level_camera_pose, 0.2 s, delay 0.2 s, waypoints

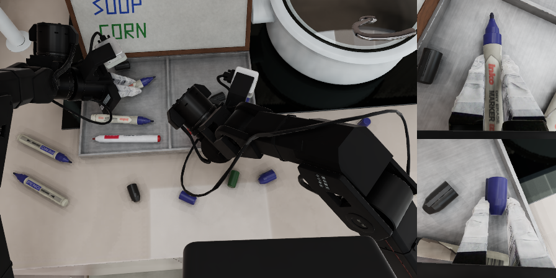R 67 657 314, 27 68 68, 94 -2 -34, 18. L -157 660 363, 65 67 34, 48 -2 -88, 16. Camera 684, 0 94 35, 100 0 0
R517664328527568568594498466018 L461665341565567534548498412016

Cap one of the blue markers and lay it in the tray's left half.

R514653322502572570598514483000 L462653336570567526535500406000
